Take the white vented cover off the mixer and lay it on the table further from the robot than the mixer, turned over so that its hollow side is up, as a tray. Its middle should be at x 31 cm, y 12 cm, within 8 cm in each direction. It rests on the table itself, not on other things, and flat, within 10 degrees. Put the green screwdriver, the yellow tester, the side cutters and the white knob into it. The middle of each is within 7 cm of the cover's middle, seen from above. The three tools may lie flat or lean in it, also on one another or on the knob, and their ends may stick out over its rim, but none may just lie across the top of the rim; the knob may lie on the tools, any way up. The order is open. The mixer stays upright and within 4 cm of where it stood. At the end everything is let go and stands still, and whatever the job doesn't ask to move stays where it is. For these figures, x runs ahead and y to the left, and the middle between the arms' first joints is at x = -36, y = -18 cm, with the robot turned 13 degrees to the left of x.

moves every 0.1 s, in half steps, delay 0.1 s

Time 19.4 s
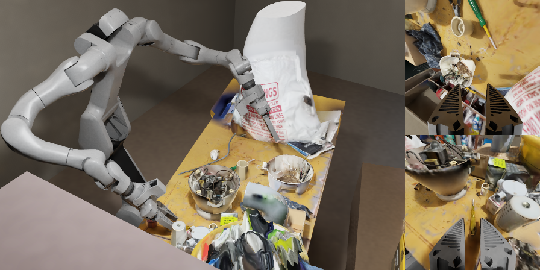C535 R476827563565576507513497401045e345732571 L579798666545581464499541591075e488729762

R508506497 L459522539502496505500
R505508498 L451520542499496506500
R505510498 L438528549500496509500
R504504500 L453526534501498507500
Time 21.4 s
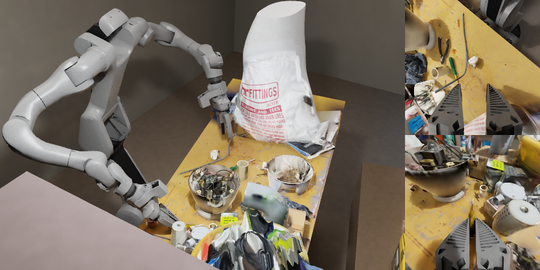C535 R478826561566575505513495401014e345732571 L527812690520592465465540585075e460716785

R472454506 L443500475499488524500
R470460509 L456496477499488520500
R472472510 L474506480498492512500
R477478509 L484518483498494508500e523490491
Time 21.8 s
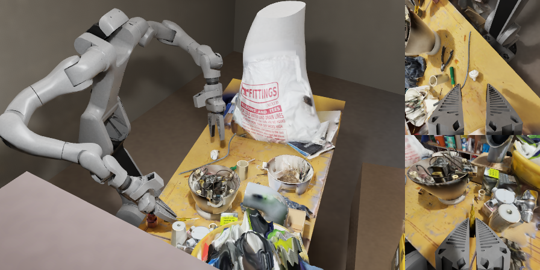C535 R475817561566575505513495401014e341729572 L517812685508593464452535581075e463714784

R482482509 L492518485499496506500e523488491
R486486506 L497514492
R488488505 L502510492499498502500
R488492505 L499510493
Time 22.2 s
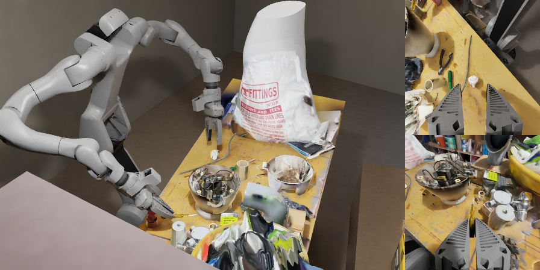C535 R473813561566575506513496401014e339727573 L514816682504593464449533579075e466714783

R490494506 L501508494499498502500
R490494506e496504507 L503506495
R492492507e496504507 L503506495502498501500
R495492502 L500508496502498501500
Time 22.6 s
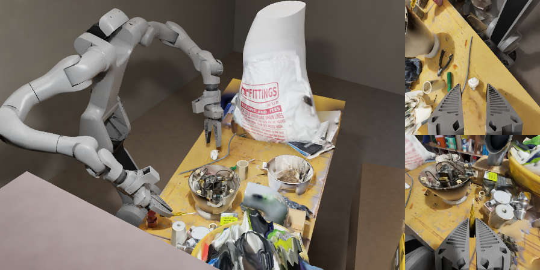C535 R472811562565576506513497401014e338726574 L513818680503593463447533578075e467716782

R496490500 L504506497e508494497
R496496500 L502504501e507490499
R494502503
R495502504
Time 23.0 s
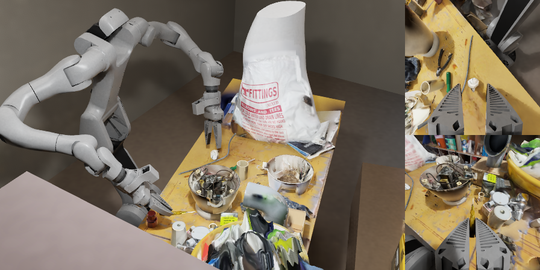C535 R472810561566575506513496401014e338726575 L513819680503593464447532578075e469716781

R495502504
R495502504
R496502503
R496502503
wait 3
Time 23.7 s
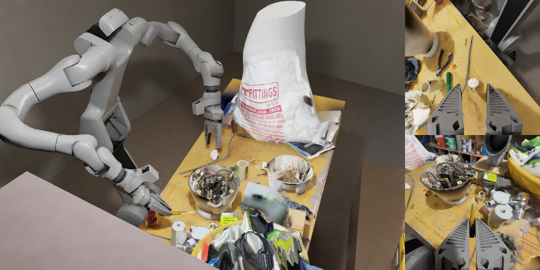C535 R471810562565576506513497401014e338726574 L513819680503593464447532578075e469716781

hold
R519480494503502499490 L502514496499498502500
R539462486 L505526491
R558448481504500497490 L509528491
R561448478505500496490 L514524491
R560446475505502496490 L512524490
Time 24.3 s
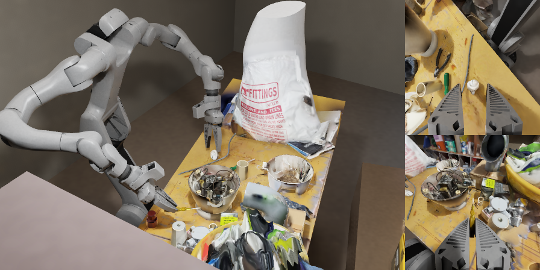C535 R478803560565575509512501401014e343728570 L513823678502593463445532577075e470719780

R542464481 L508514493e513502493
R545464483 L507510495e512494495
R554460488502502496490 L507512499
R565452484505502496490 L505514498
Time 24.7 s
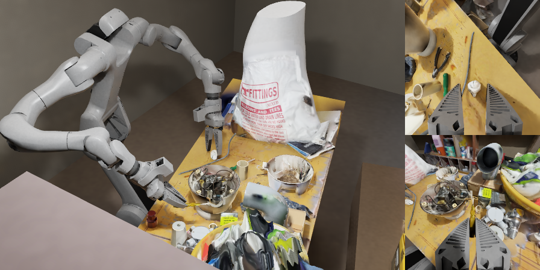C535 R486796558566574510511503401014e351729564 L514826677502593463446532578075e471721778

R543468487 L507510499
R548468491 L504508500
R559468499504502497490 L504508502
R573456495 L502510501
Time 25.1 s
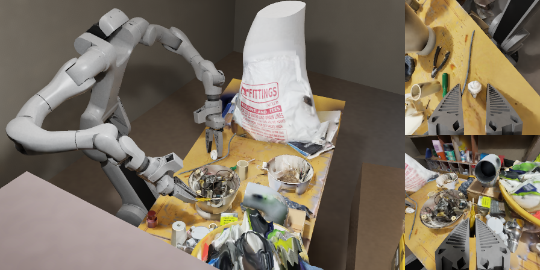C535 R496790558567573512511507401014e360729558 L514828676503593463445532577075e472722778

R550468490500502496490 L504508502e508494497
R551472497500502496490e542500481 L502504501500502500466e510490498
R561476512505502496490e552500478 L505500503500500500466
R579460510503502495490 L504500502500500500483
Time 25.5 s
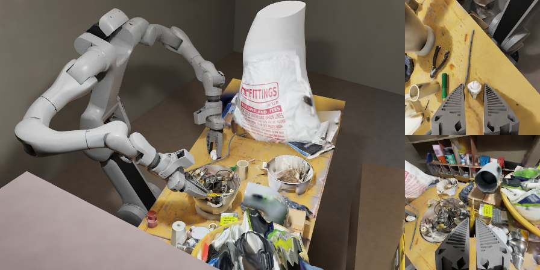C535 R505786560568572514510510401014e369727553 L514829676503593463446532577048e473721778

R558464497
R558470501498502495490
R563484522503502495490e551504484
R577474522501502494490e564512486
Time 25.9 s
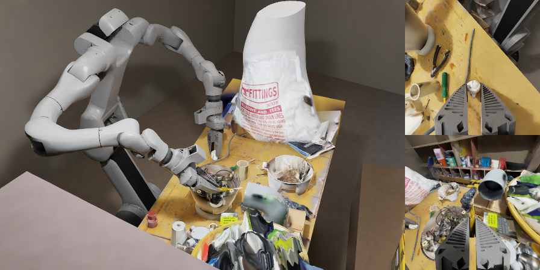C535 R515784565568571516509513401014e377724548 L515829676503593463446532577040e473721778

R563460508500502491490
R563460506498502490490 L497488505500500500460
R561488525501504494490e559546508 L495476509500500500460
R576478531501504494490e577564518 L494472511500500500463
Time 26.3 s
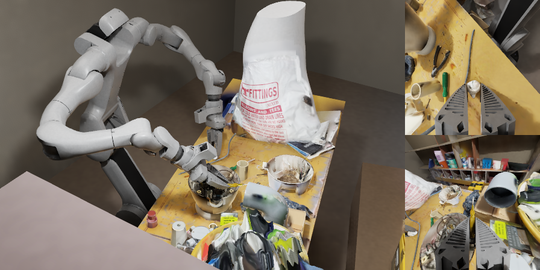C535 R524784570569570517508515401014e387727547 L515827677503593463446533578038e473720778

R556474523501500494490 L495484509502500501463
R552478525502500492490 L494476511502500501463
R552502534 L494460515
R560506545502502496490 L491454522
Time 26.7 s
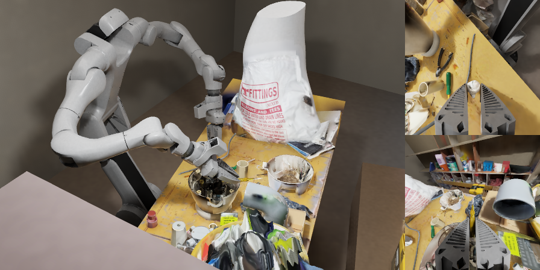C535 R534783577571569517508516402014e397736550 L514821678502593462446533578038e472715780

R546492524 L489476517e480490512
R542496527502502496490 L488478519e473506513
R546512538 L483466516
R553514550502502496490 L477460517
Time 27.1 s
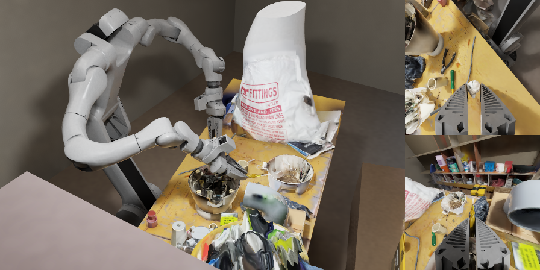C535 R542785585571568518508518402014e406742554 L515812681504593462446534577038e469710782

R539500529 L478482516
R539504529 L481502510e488508505
R546514538501502498490 L488504505e492512503
R554514553 L496500503
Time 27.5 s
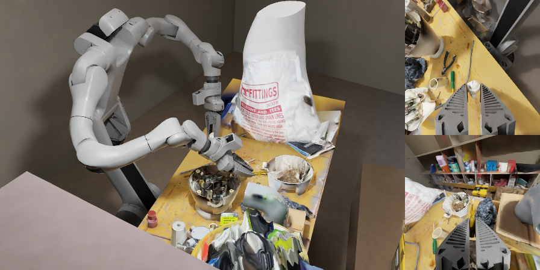C535 R549789594572567518508519402014e413747559 L513809683502593463446532577038e466708784

R541502530e532522533
R539502529502502496490e529522535
R542516540502502496490
R545524555
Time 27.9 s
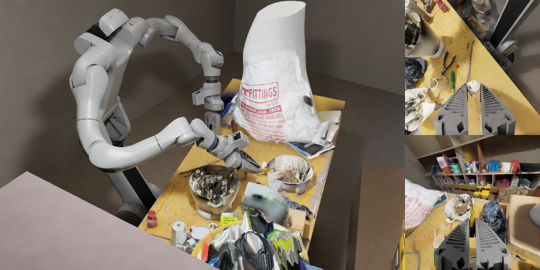C535 R556792602573566519508520402014e420752566 L512809683502593463446532578038e466709784

R535506532
R539504529502504496490
R546514538
R551518554504502497490
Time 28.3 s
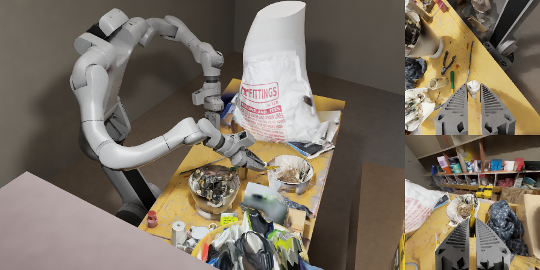C535 R562796611573566519507521402014e425755573 L512809683502593463446532578038e466709784

R538504531
R537504533
R544512541
R551516554502502496490
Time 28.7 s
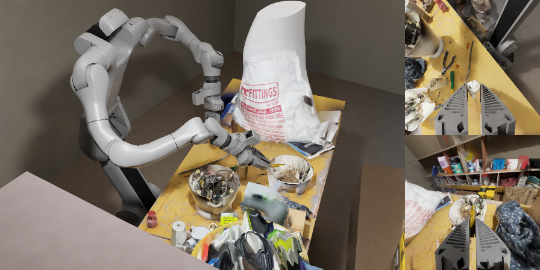C535 R569800619573565520507522403014e431756579 L512809683502593463446532578038e466709784

R538504531
R536510530
R544522537501502498490e530500545
R545524544e532500551
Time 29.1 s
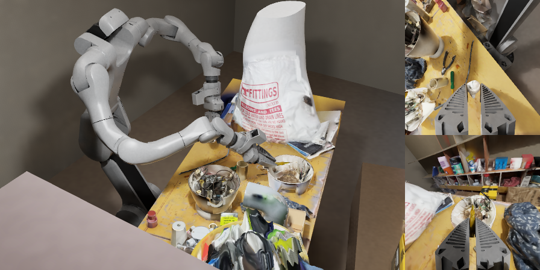C535 R576804627574564520506523403014e436756586 L512809683502593463446532578038e466709784

R542534540
R541546533
R530530516
R527526509
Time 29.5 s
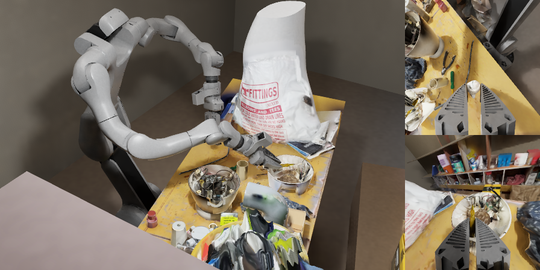C535 R583812635574564521506524403014e441756595 L512809683502593463446532578038e466709784

R529538509
R527538509
R524526506
R516510499499500497516
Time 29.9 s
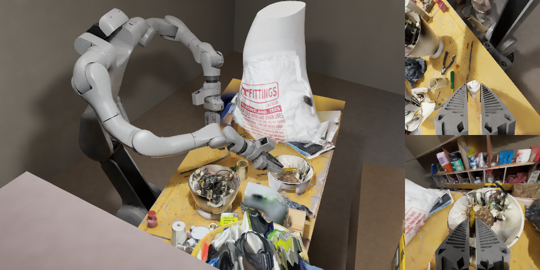C535 R586820638574564521506525403014e443755599 L512809683502593463446532578038e466709784

R511500497499500497516
R507494495499500497514
R505496494
R505496494
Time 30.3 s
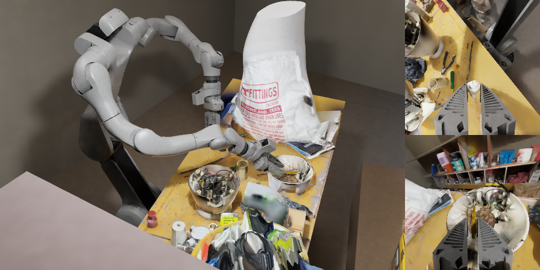C535 R587821638574564522506525403027e444755600 L512809683502593463446532578038e466709784

R505496494
R505498496
R494480490
R484462487
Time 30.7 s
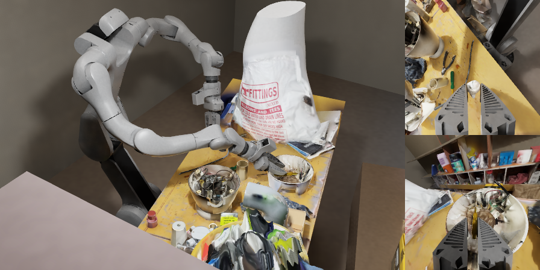C535 R588820637575563521507524403027e444755599 L512809683502593463446532578038e466709784

R473448483
R465446481
R470458484e482510491
R469462486e484510496
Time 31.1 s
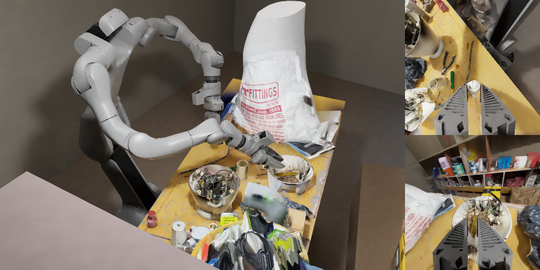C535 R584808634575562521506524403027e441756594 L512809683502593463446532578038e466709784

R466462491
R469462490
R481480492
R483486493
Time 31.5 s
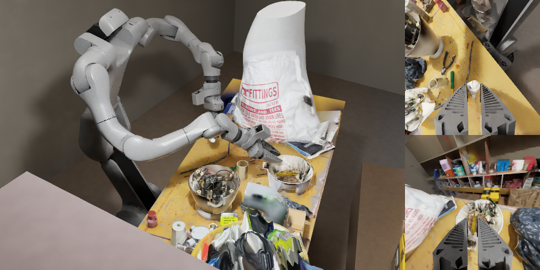C535 R580800631575562521507524403027e439757592 L512809683502593463446532578038e466709784

R483482493
R483482493
R484486496
R486490497
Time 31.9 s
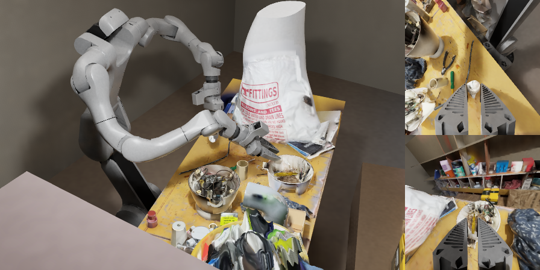C535 R578795630575563521507524403027e438757591 L512809683502593463446532578038e466709784

R490494497
R490496497
R490494497
R489494499
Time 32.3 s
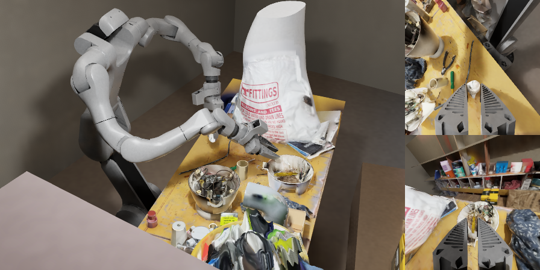C535 R577793629575563521507524403027e438757590 L512809683502593463446532578038e466709784

R489496499
R491498500
R494502499
R496504500
